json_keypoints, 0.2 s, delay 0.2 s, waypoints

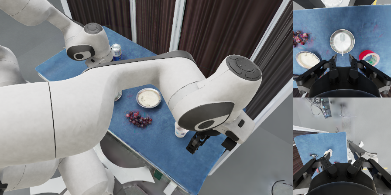R 306 -477 347, -2 1 -100, -100 -2 2, 85. L 384 96 122, 12 1 -99, -5 100 0, 43. Camera 3 -529 942, 42 40 -82, 70 -72 1
{"right": {"points": [308.2, -477.3, 467.2, 358.0, -475.6, 346.1, 253.1, -477.6, 348.3]}, "left": {"points": [369.8, 95.3, 241.6, 382.7, 127.6, 122.6, 385.7, 65.0, 122.4]}}

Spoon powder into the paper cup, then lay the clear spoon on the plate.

{"done": true}
